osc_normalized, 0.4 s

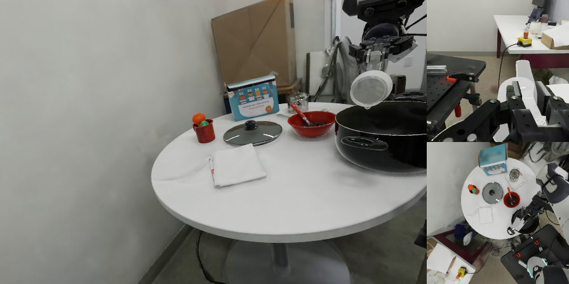R 382 -143 255, -26 95 -16, 96 26 3, 22. Camera 189 462 345, 78 -49 -39, -59 -78 -22

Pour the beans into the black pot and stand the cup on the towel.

[0.341, 0.420, 0.005, -0.629, -0.266, 0.202, 0.99]
